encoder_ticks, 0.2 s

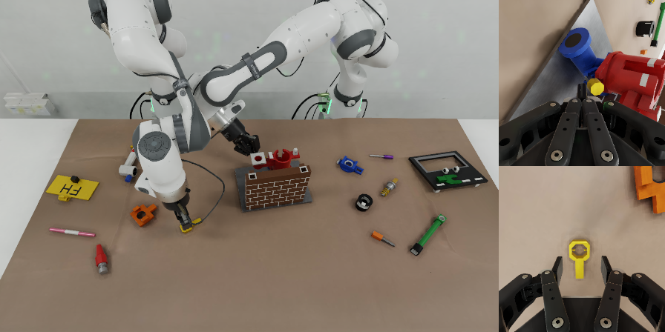R joints 9 27 6 -98 -3 125 78, 643 -237 60, 0 -1 -100, -88 -48 1, 53. L joints -31 40 -45 -94 62 79 124, 419 1 73, 39 66 -64, 34 54 77, 0. Camera 1058 -40 876, -60 1 -80, 0 100 1
2147,2351,2113,930,2015,3472,2938,53,1695,2500,1539,982,2751,2950,3461,0

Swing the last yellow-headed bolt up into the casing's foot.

2147,2351,2113,930,2015,3472,2938,53,1728,2460,1526,941,2737,2962,3469,0
